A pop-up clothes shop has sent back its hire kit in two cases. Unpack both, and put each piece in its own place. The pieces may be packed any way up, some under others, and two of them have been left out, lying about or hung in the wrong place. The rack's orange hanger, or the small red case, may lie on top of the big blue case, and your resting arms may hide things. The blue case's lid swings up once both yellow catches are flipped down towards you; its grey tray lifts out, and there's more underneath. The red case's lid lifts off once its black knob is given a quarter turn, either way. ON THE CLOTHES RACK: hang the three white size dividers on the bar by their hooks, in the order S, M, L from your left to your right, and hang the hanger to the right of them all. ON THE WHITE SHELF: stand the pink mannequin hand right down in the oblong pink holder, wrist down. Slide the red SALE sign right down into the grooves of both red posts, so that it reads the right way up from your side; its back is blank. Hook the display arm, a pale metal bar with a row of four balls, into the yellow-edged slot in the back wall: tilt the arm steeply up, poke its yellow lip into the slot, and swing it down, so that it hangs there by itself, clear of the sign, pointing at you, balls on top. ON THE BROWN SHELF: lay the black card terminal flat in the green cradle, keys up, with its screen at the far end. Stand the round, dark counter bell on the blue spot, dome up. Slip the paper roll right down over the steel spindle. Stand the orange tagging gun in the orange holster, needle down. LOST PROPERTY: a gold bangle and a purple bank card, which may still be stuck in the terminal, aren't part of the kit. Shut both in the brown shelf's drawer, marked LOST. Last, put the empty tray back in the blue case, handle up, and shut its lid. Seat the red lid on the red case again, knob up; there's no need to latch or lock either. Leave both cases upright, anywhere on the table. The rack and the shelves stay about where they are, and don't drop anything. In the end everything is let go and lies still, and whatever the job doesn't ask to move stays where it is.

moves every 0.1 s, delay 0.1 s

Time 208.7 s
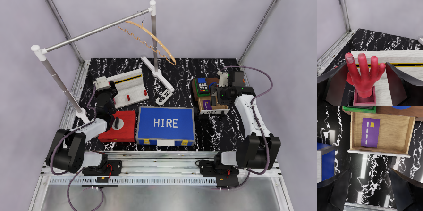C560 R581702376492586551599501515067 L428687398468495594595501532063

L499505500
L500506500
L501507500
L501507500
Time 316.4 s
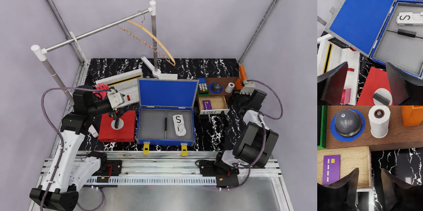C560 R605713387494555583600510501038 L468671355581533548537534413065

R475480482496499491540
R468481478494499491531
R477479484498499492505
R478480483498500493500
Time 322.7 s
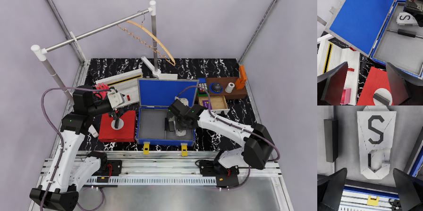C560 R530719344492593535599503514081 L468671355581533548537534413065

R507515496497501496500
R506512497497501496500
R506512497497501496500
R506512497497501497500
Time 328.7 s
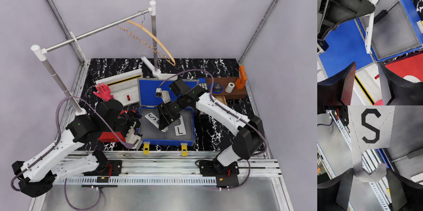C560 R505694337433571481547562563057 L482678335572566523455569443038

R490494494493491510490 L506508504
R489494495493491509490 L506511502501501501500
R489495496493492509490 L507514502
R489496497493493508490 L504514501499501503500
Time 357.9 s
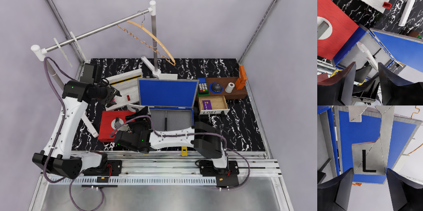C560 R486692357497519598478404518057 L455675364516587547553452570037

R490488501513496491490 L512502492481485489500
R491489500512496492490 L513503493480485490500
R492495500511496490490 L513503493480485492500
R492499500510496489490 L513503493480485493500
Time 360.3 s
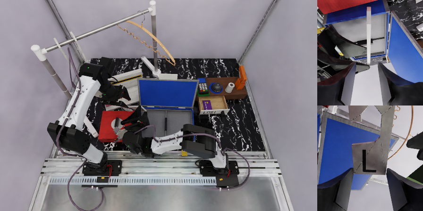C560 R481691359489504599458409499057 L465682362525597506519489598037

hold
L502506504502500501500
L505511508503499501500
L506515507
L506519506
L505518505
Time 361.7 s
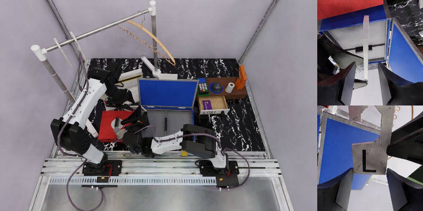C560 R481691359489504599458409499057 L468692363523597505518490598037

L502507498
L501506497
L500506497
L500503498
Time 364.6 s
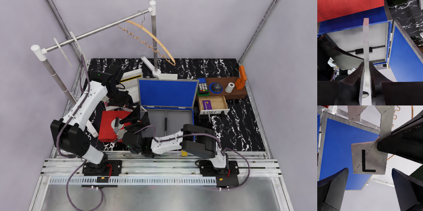C560 R481691359489504599458409499076 L469694363523597507518489598008

R503502476
R502502471
R503502475 L499500500
R505502480 L499500500500501501494
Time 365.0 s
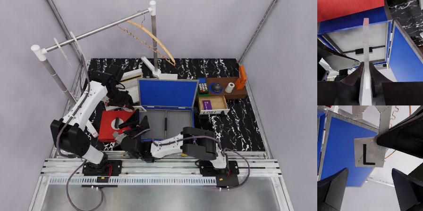C560 R479692351488504599456410499076 L469694363523597507518489598008

R509503486499503502500 L494498500503503502494
R511503488498503503500 L490496500507505504494
R519502490497504506500 L484490500513508506494
R526503493496505509500 L480483499518511508494
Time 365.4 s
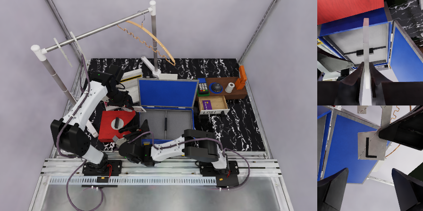C560 R481693348488506599458409501076 L468694362520598508522488597008

R534502497495507512500 L479476501522513508494
R540502500494508514500 L480473505525515509494
R544501502493509516500 L484475509525515510494
R546501503493509518500 L486477513525515511494
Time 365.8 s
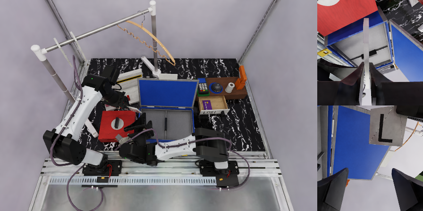C560 R489691347491511599472404508076 L463687361516596524536472589008

R547500504492509520500 L490478515525516511494
R548500506491509522500 L492476517526516511494
R548501507490508523500 L496475518526517511494
R547502507490508522500 L497474520526517512494
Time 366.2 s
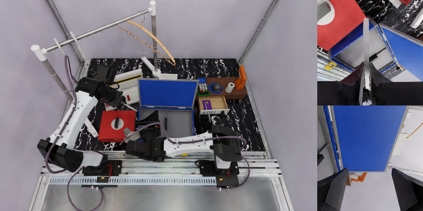C560 R502687348496518598496402517076 L460682363512591540552460575008

R545503507490508521500 L499473522527516512494
R541503506491507520500 L500472524527515513494
R536505505492506516500 L502470525528514513494
R531505504493505513500 L502468526528514513494
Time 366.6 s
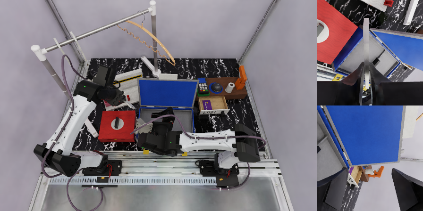C560 R516684350497525597520405525076 L461677367510583555568454557008

R522505503495504509500 L502466527529513513494
R516506503496504506500 L502465527530512513494
R510508502497503502500 L503463527531510514494
R505509502 L503460527531509514494
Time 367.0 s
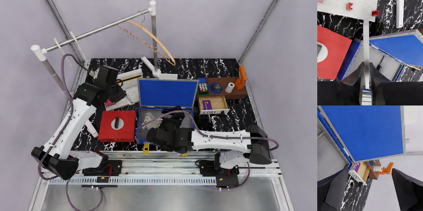C560 R521682351497528596531409528076 L462673371509571569581454537008

R503509501499501498500 L503457528532507514494
R503508501 L502455529532506513494
R503508501 L502453528533505513494
R502506501 L502450528534503513494
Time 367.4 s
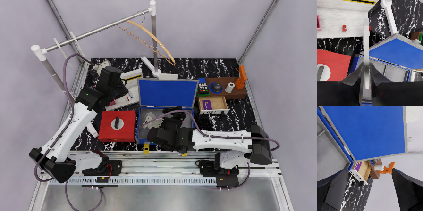C560 R522683351498529596531409529076 L464667377508556582590461518008

R500505502 L502447527534501513494
R500504501 L501445526534499513494
R500503501 L500442526534497512494
R499503500 L498441525534495511494
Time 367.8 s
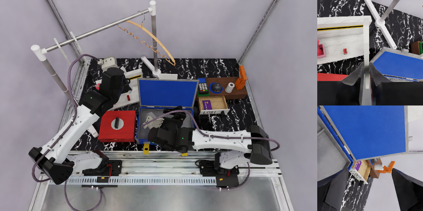C560 R522684351498529596530409528076 L466659383505536593596473505008

R498502500 L497439523534492511494
R498502500 L497439522534490510494
R498502500 L497440521532487510494
L497443521530484509494
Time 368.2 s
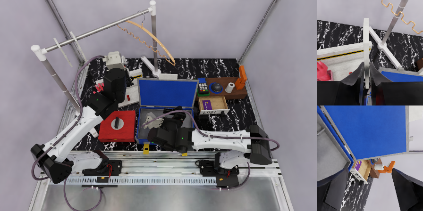C560 R522684351499529596530409529076 L466650388499515599599485503008

L496444520526481508494
L495446518524478507494
L494447517520476506494
L493442515519474504494
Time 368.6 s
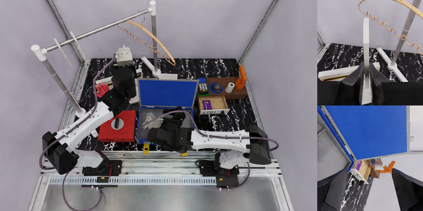C560 R522685351499530596530409529076 L468643398482495598598502518008

L494438514516473502494
L494441513512472500494
L497447514507475499494
L500456512504479498494
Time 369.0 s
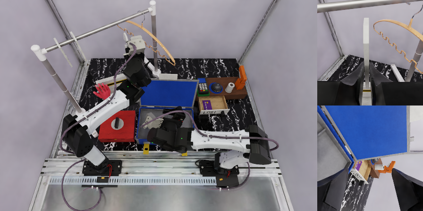C560 R522685351499530596530409529076 L470631406459484590590507543008

L498467506503485497494
L495474505502490497494
L493479506503494496494
L493478508503496496494
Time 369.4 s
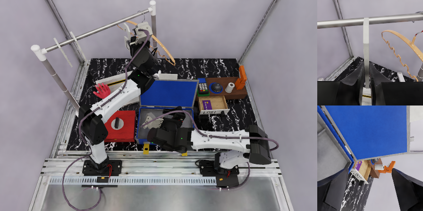C560 R522685351499530596530409529076 L471626410448484584584507554008

L494482509503497497494
L494486509502498498494
L493489508503499498494
L493488507503499497494
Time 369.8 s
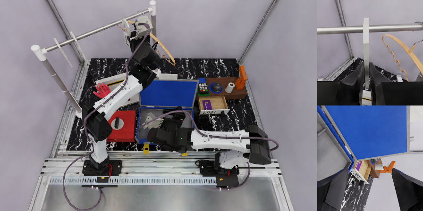C560 R522685351499530596530409529076 L471623413446484582583506556008

L491486506505500496494
L491484507506500495494
L492486504506501496494
L495486503505501496494
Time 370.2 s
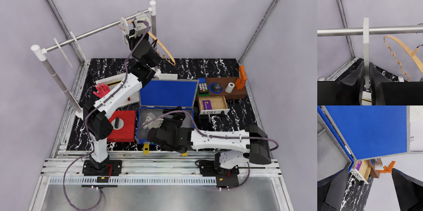C560 R522685351499530596530409529076 L468623415443485581581506558008

L498487501505502497494
L499487501505502497494
L499487501505502497494
L499487501505502497494
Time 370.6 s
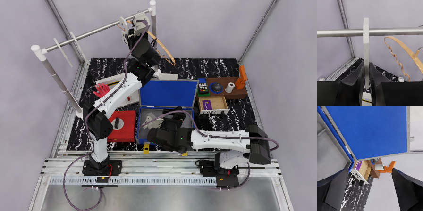C560 R522685351499530596530409529076 L468623415443485581581505558008

L499488501505502497494
L499492501504502498494
L500496502
L500497501
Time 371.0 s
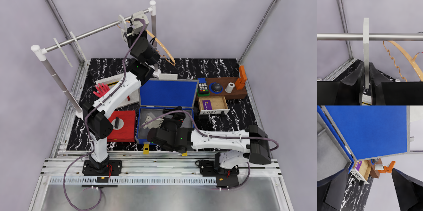C560 R522685351499530596530409529076 L468620415444484581582501557008

L500498500
hold
hold
hold
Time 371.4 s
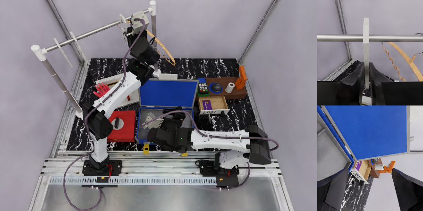C560 R522685351499529596530409528076 L468620416445483581583501556008

hold
hold
hold
hold
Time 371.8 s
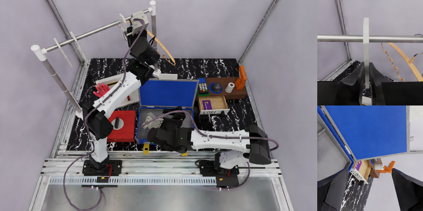C560 R522685351499529596530409528076 L468620416445483581583500556008

hold
L498501503499500501494
L497502507499501502494
L495502511
L494502513
L495502514498501502494
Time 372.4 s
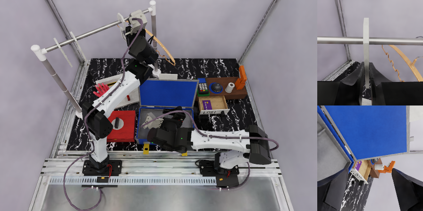C560 R522685351499529596530409528076 L466620418444482581582500557008

L496502514
L497501515
L497503516
L498505517499501501494
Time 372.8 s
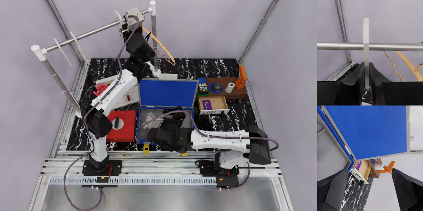C560 R522685351499529596530409528076 L463619420444482581582499557008

L497506516
L499509513500501501494
L499510510
L501513507
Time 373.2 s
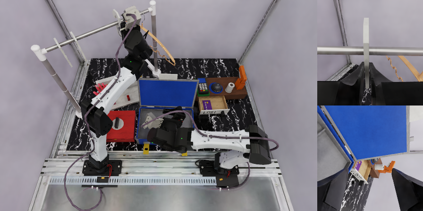C560 R522685351499529596530409528076 L461620424444481581582500557008

L502516506
L502514504
L501509502
L500507500
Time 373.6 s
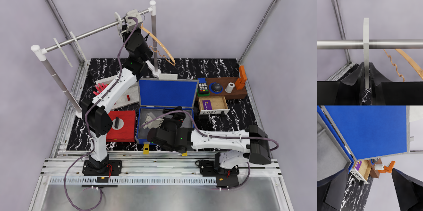C560 R522685351499529596530409528076 L462625425445482582583502556008

L499507500500500499494
L499505499
L498501498
L498501498
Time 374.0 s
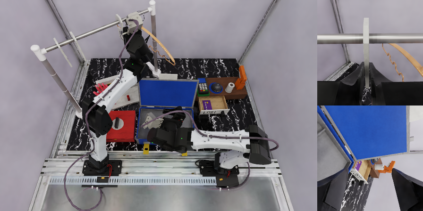C560 R522685351499529596530409528076 L462627426446482582583502556008

L498501498
L498501497
L498501497
L498501498
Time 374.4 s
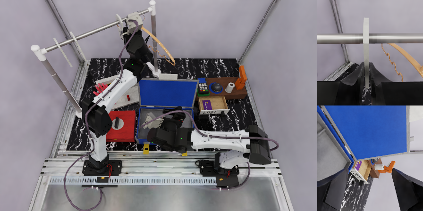C560 R522685351499529596530409528076 L462627426446482582584501555008

L498501498
L498500498
L498500499
L498500499
L498501499
L498500499
L498500499
L498500499
R503504499497503502462 L499500499500499500518
R505509498495506505462 L499500499500499500518
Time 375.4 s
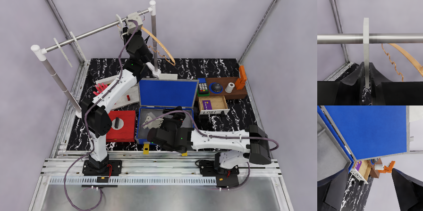C560 R522685351499529596530409528070 L462627426446482582584501555008

R504513497491510509473 L499499499500499500516
R505518497489512512500 L500498500
R502521497486514516500 L504496494502500500500
R501523496484515518500 L507495487
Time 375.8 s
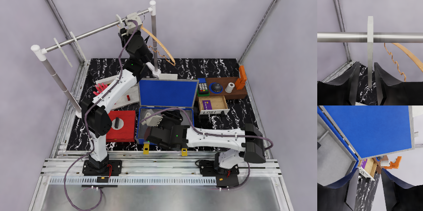C560 R521686351505535594543415529038 L461627425444483581582501557024

R499524495483516520500 L512496481
R498524495483516520500 L516497478
R498525494482516520500 L520501474499503500500
R497524494482516520500 L520507474497505500500
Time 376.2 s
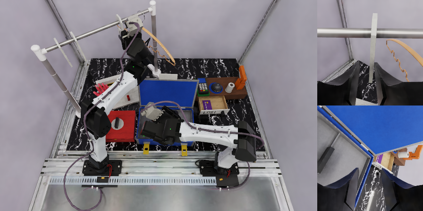C560 R519690352511547588564429530038 L463628420443483580581502558024

R496523493483516519500 L505516472492507500500
R496523492483515519500 L492522470489508499500
R498520492486511514500 L490520477490508499500
R498519492486510513500 L487520478490509498500
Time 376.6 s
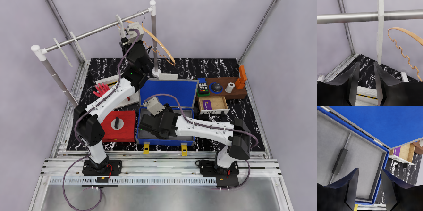C560 R516694352513559580580446527038 L461631409446490584584506554024

R497517493486510513500 L487525481489510498500
R496515493487510513500 L489532483487511499500
R496516493487510513500 L485531481487511498500
R496516493487510513500 L483528479488512497500
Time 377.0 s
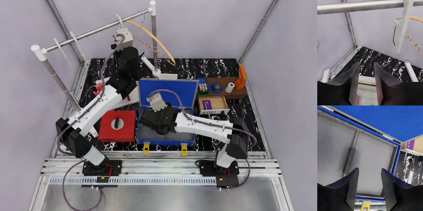C560 R515697352512566574588459522038 L454634401451499587587507549024

R496516493486510513500 L481528477488512496500
R495515493486511514500 L480526475488512496500
R494515493486511514500 L480524475489512495500
R493515492486510514500 L482524477489512495500
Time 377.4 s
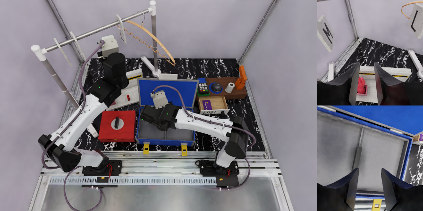C560 R514699352510573567595472516038 L444637391458508590591507542024

R493515493486510514500 L482525478489511496500
R493515493486510515500 L482525478489511496500
R492513494487510515500 L485525481489511496500
R491513495488509515500 L487523483489511496500
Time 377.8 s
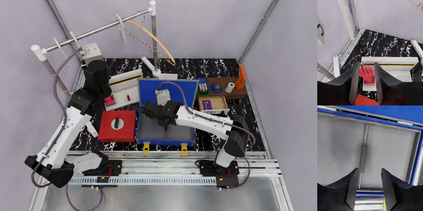C560 R513702353508580559599485507038 L434640381464516592593505535024

R491513495489508515500 L491521487490510496500
R492512495490507513500 L496520492491510497500
R494517495492506510500 L500518497493508498500
R497521495492504508500 L502515501495507499500
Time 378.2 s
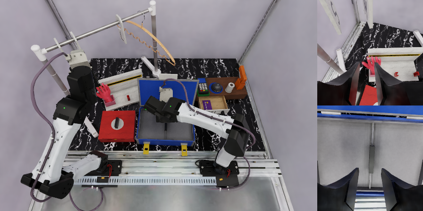C560 R510703354503583555600496500038 L427642375468522592595504532024

R499523495493503506500 L503512504496505499500
R500519495494502505500 L504510506497504499500
R501516494494501503500 L505507508498503500500
R503515492495500501500 L506506509
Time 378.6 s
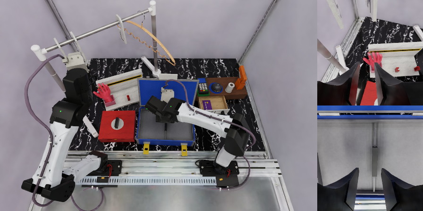C560 R509707355501585553600501497038 L426644373470525592595503530024

R506517492494500500500 L505504509
R508519491494500499500 L505504509500502500500
R509518492494500498500 L504503509
R507515492495500499500 L505503509
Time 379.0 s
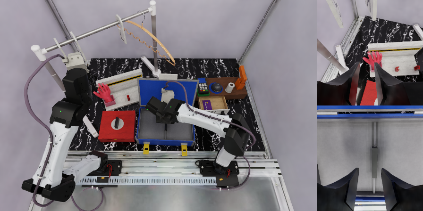C560 R510709354502585552600501496038 L426644373471526592596503529024

R506512492495499499500 L505503510
R505512492495499499500 L506503510
R505511492495499499500 L506503510
R505510492495499499500 L505503509
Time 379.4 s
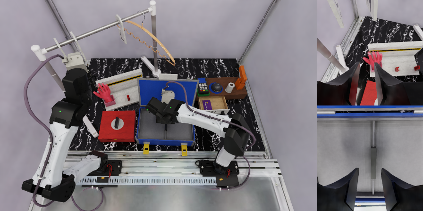C560 R510710354502585552600500496038 L426644373471526592595503530024

R505510492495499499500 L504500507
R505509493495499500500 L503499506
R503505495497500500500 L502498504
R501502497 L501498502
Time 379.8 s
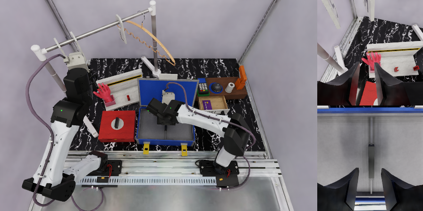C560 R512713353503587549600499496038 L427645374472525593596503528024

R499498499
R499498499
R499498499
R499497500
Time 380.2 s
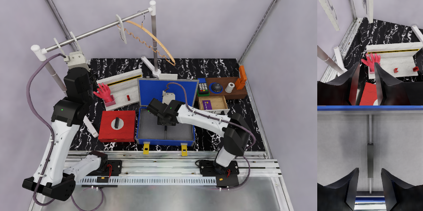C560 R512713353502587548600500496038 L427644375472525593596503528024

R500498500
R500498500
R500498500
R500498500
R500498501
R500498501
R501498501
R500498501
R500498501
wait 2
R498504503501500501500
R496509505501500502500
R496513505
R498516503
R499517503
R499517503
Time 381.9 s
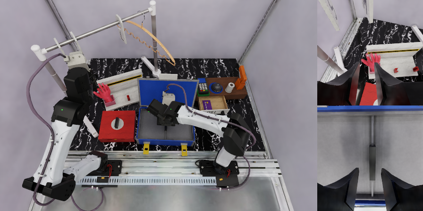C560 R511715353501587549600501496038 L427644375472525593596503528024

R499517504
R500517504
R500516503
R501517502
